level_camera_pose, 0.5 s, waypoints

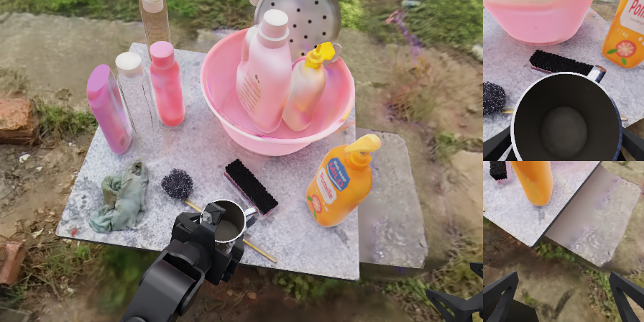R 402 551 104, -29 75 60, 90 0 43, 99. L 13 599 200, 43 56 71, 86 -2 -51, 78. Camera 690, 7 86 50, 100 -8 0
R600638276471575560590500543099 L503650300543556571586498449078

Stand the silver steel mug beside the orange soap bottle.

L540647296564554555566499425062
